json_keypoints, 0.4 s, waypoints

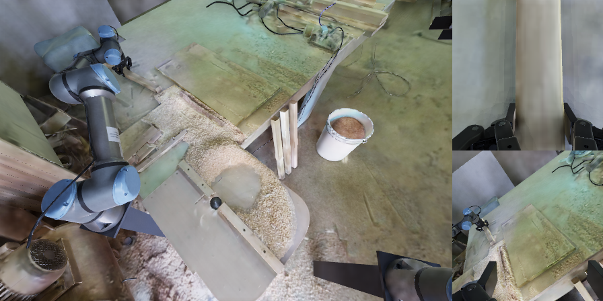R 487 -380 462, 61 72 -34, 53 -68 -50, 87. L 865 941 -7, 13 31 -94, 92 -39 0, 47. Camera -21 -56 716, 47 21 -86, 22 -97 -11
{"right": {"points": [414.5, -466.4, 502.7, 458.6, -343.4, 488.7, 515.7, -416.5, 435.2]}, "left": {"points": [849.3, 903.4, 106.1, 895.8, 928.0, -6.8, 834.2, 954.0, -6.8]}}

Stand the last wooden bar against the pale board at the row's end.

{"right": {"points": [414.6, -466.4, 502.6, 458.5, -343.2, 488.7, 515.8, -416.6, 435.0]}, "left": {"points": [849.0, 903.7, 105.9, 883.6, 933.7, -6.8, 846.7, 949.2, -6.9]}}
